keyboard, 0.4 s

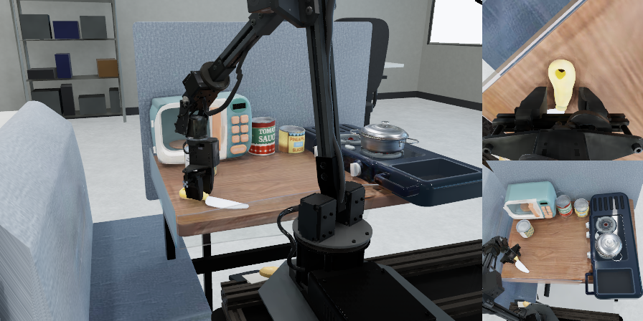R -74 274 686, 2 100 0, 37 -1 93, 35. Camera 290, 0 30 95, 100 0 0

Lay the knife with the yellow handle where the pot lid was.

> d1 r49 w2 i1 e1
